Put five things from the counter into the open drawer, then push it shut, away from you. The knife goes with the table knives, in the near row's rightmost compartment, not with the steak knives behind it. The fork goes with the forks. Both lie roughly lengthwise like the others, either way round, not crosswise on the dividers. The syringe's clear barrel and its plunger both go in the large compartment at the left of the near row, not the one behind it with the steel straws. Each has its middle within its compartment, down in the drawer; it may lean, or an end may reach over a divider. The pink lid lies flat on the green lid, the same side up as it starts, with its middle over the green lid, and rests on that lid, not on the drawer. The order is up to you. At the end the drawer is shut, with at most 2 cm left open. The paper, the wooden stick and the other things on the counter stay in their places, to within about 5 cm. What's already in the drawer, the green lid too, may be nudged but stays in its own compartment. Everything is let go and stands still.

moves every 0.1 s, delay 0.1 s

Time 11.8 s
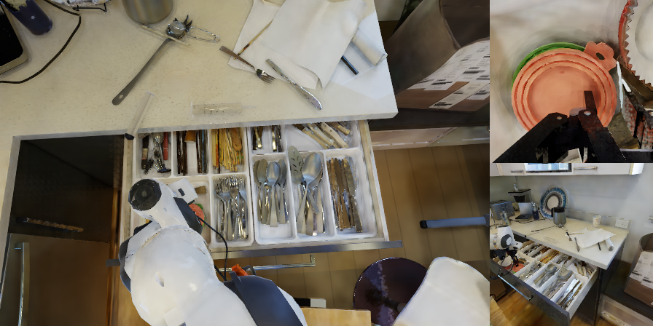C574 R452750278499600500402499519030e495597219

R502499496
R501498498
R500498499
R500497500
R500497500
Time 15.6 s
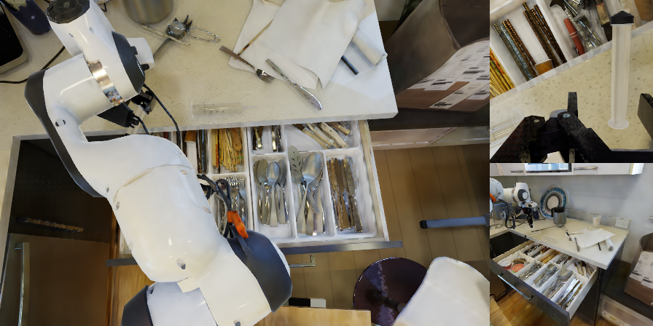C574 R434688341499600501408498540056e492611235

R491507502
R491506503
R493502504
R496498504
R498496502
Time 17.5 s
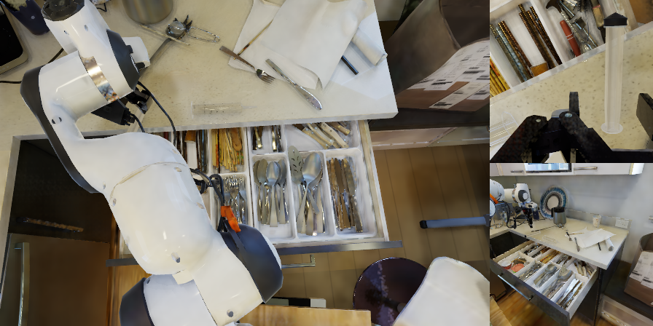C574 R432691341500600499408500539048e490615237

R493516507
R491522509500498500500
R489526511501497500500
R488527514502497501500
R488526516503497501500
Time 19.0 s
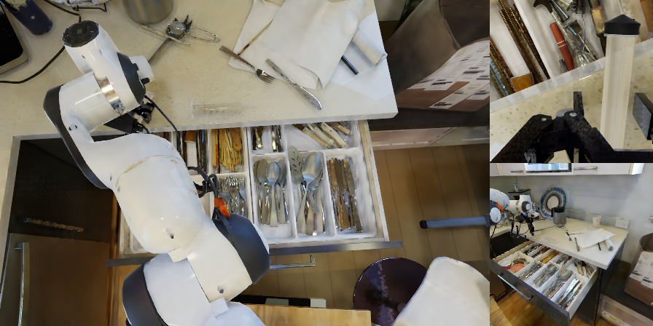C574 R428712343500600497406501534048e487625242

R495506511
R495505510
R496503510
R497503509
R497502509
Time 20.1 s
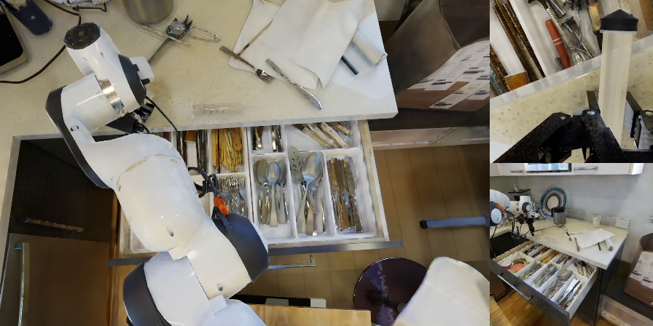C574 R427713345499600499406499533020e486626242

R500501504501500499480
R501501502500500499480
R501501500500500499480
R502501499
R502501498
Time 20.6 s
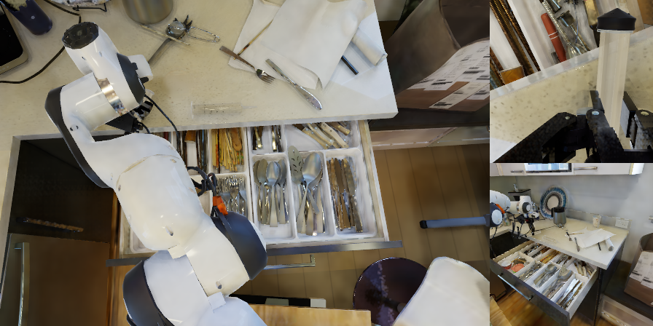C574 R426713346499600500406499533020e486627243

R502501498
R502501498
R502494498
R502486497
R503469491
R505453485
R506451480
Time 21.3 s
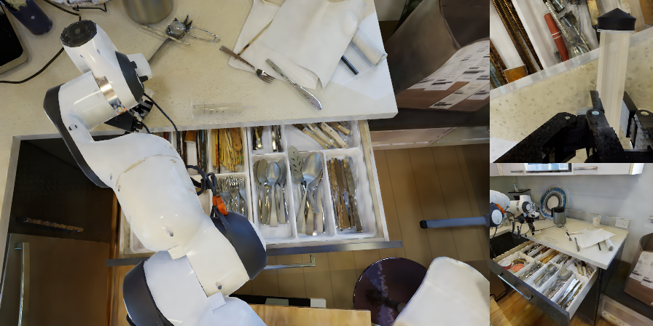C574 R427710346500600500406500533020e486626242

R507455476
R507470477
R506483479
R505492483
R504495486
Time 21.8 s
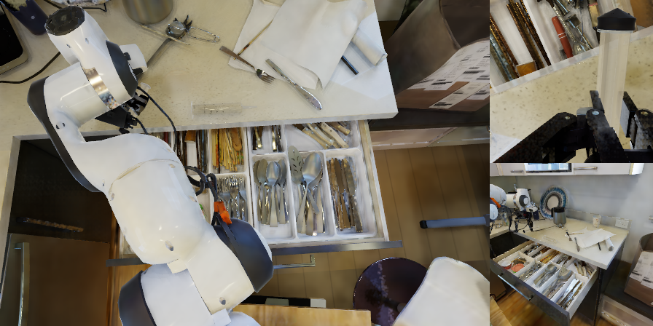C574 R428700343500600500405500532020e487619239

R503495488
R502493489
R502493490
R502496491
R501502492
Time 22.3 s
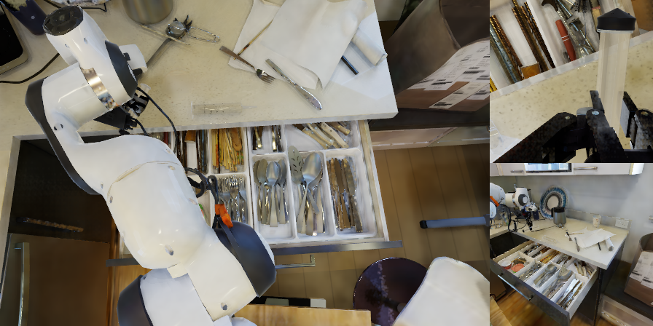C574 R429697341501600501405500532020e488617238

R500506495
R499507498
R498505500
R498502501
R498500502
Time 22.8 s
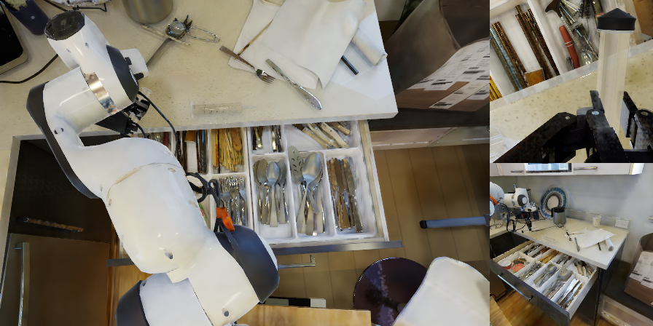C574 R429699339500600500406501533020e489615236

R498499503
R499499503
R499499503
R499499503
R498499502
R498500502
R498500502
R498501501
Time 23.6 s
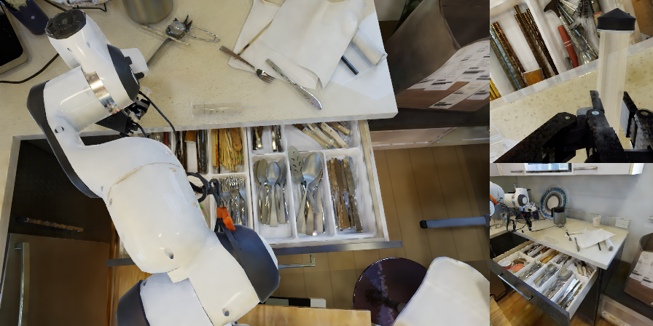C574 R429698340500600500406500534020e489615236

R499502501
R499502501
R499502501
hold
hold
hold
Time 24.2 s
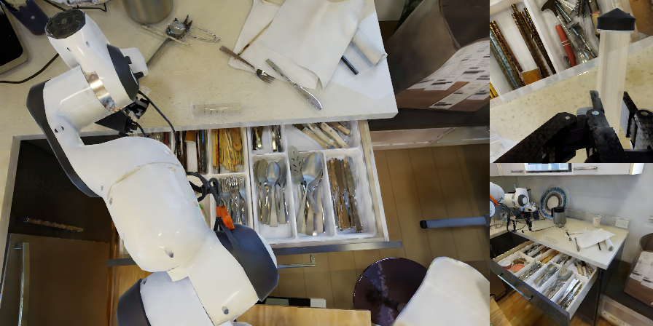C574 R428699340499600500406499533020e489616237

R501499499
R501499498
hold
hold
hold
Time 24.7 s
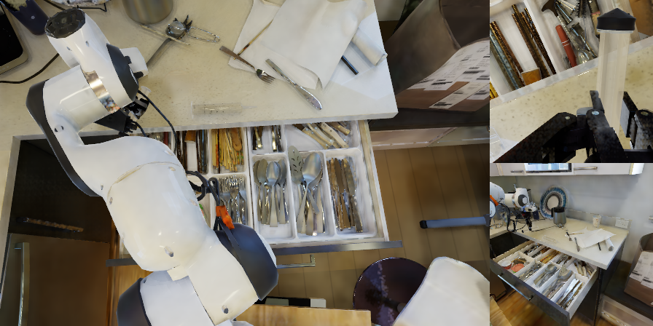C574 R428699340500600499406500533020e489614236

R503500494
R505501488
R511503471500508500490
R517504454500515500490
R524509435501529500490
R531512420501540500490
R535522413501548499490
R538529412502552499490
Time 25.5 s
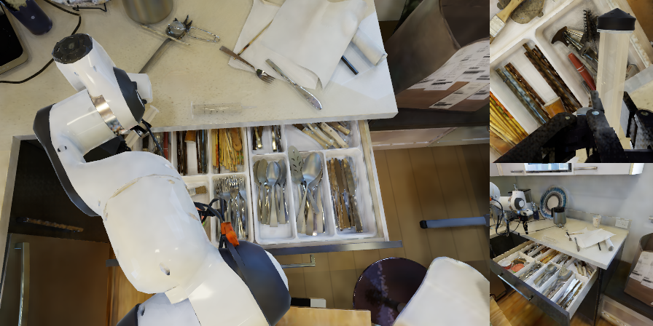C574 R432704324500600498422501563020e492605228

R538543419502554499490
R535553427502555500490
R530565441502551500490
R525573454502547500490
R519572468502533500490
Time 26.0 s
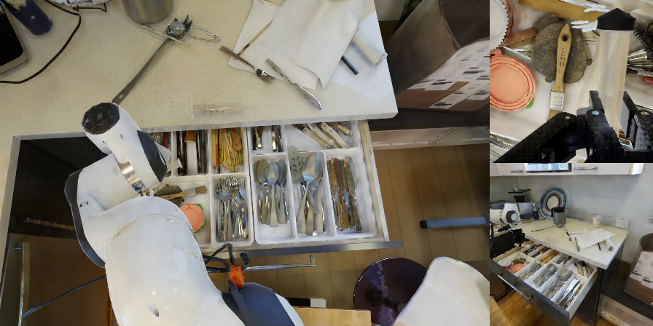C574 R441725301501600498475502597020e494597219

R514569480502520501490
R509556490503511501490
R507544496503506501490
R505530499502504500490
R504521499502503500490
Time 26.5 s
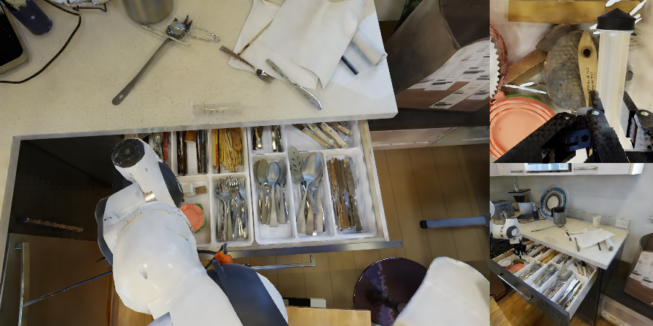C574 R444746296500600498490502599020e490601223

R503511500502502500490
R502505501503502500490
R502502502503502501514
R502500502503502501512
R503500501502502500512
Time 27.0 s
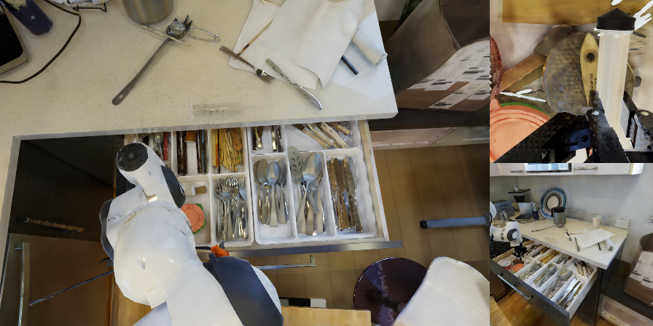C574 R444748296500600498491502600027e489603224

R503501500502502500505
R503501499
R502501498
R502501497
R502500498
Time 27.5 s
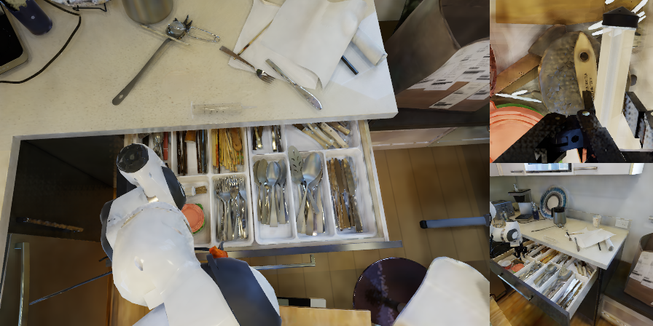C574 R444749297500600500492500600032e488603224

R502499499
R501498499
R500498499
R500498499
R500498499
R500498499
R500498499
R500498499
R500498499
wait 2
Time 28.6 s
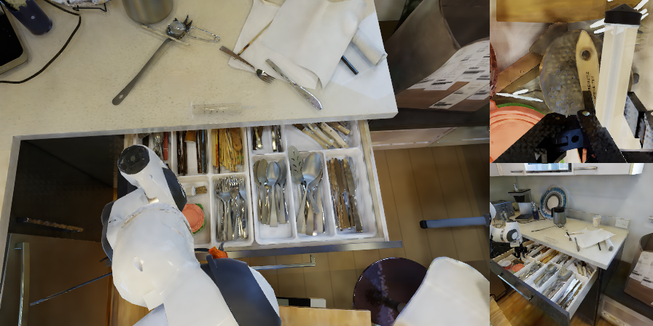C574 R445749296500600500492500600032e488603224

hold
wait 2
R500493500
R500486500
R501466501
R503449501
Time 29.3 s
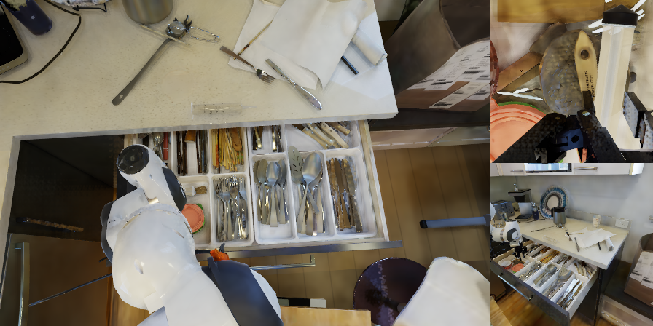C574 R444746297499600501492499600032e490601221

R509429506499500499524
R515416511499500499524
R524412521499500499521
R531413530499499499512
R539423543
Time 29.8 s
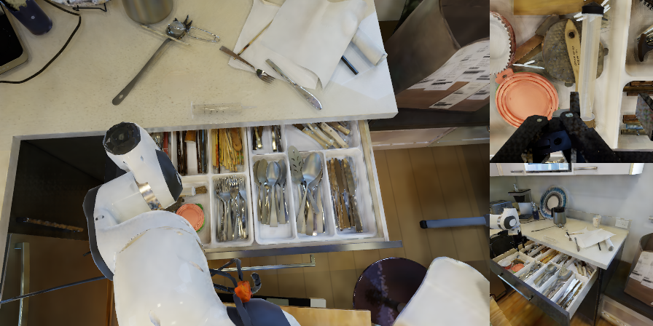C574 R448717301498600500495499600056e498592213

R545433552499498498500
R550447561499498498500
R552458567499498497500
R554469572499497497500
R554478577498497498500
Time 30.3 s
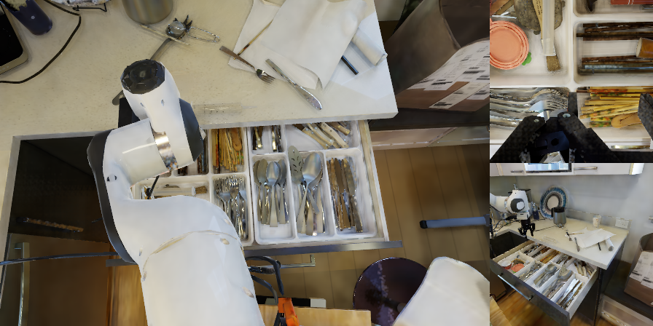C574 R466694320498600502496498600056e505590212

R550489576498497498500
R545497573498497498500
R533503559498497498500
R522506547498497499500
R510507532497497499500
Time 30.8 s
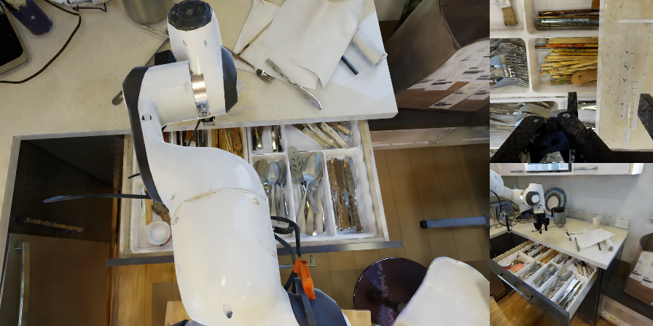C574 R483689340499600502496498600056e505596222

R504506521498497499500
R501505515498497499500
R501504511498497499500
R502504509498498499500
R502504509
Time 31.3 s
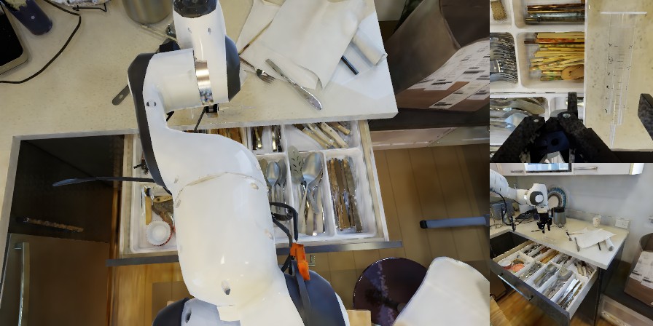C574 R483689343500600501495499600056e505599227

R502504510
R502502509
R502499506
R501498503
R500497500
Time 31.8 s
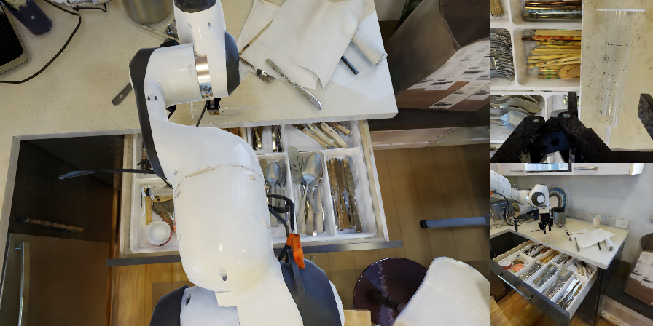C574 R484691346500600500494500600056e504601230

R499497499
R500498498
R500499498
R500500497
R500500497
R500500497
R500500497
R500500497
R500500497
R500509500
R499518503
R498535508
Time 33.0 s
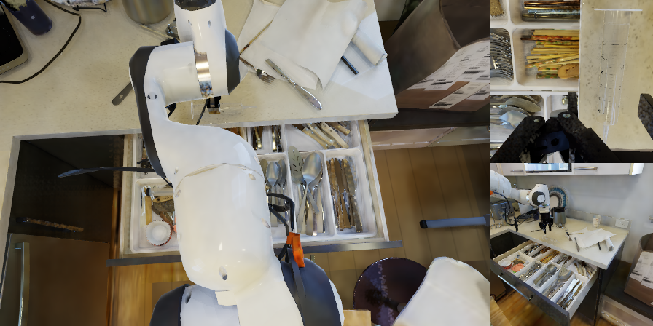C574 R484691345500600499494501600056e504603231

R497549514
R497555518
R497555518
R497543516
R497531515
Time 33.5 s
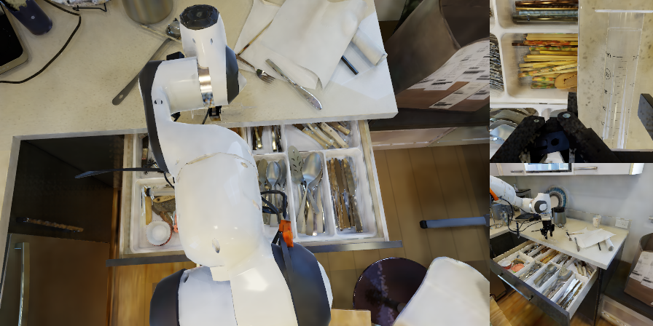C574 R483708347501600498495502600056e502607235

R497518513
R497510512
R497505511502499502500
R498503510
R498503510
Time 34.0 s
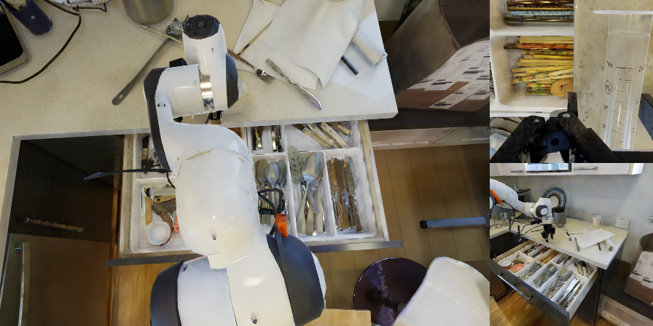C574 R483712348500600498495502600056e501609237

R498503510
R497503510502499501460
R497503510502499501460
R497503509502499500460
R498503507501500500460
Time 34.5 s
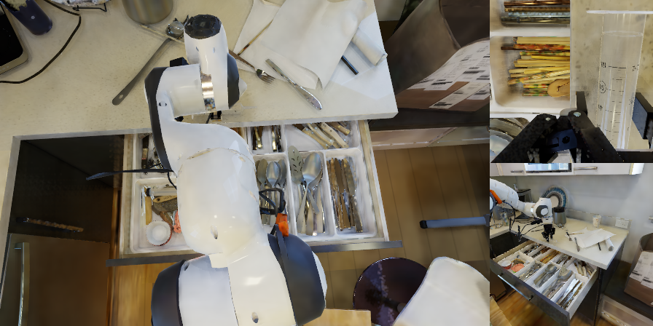C574 R483712349500600499494501600033e502610237

R499502505501500500466
R500502502501500500469
R501502501500500500469
R501502499500500500469
R501502499
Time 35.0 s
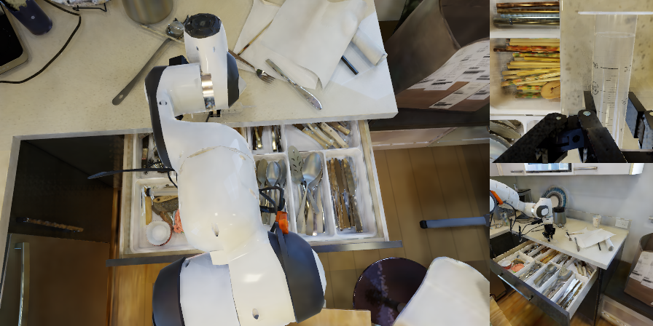C574 R483712351499600500494500600031e502610237

R501502499
R501502499
R501502499
R500494498
R500487498
R497470492
R493453486
R491449480
R490451475
R494464477
R499478480498501498490
